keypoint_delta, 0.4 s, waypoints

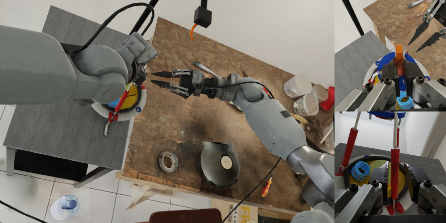R 330 751 420, -95 29 10, 6 -16 99, 23. L 249 673 401, 48 71 52, 73 0 -68, 6. Camera 926, 42 84 35, 90 -44 0

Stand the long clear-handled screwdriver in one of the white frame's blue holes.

R509498499500500496500499505 L500500500496500504505500496
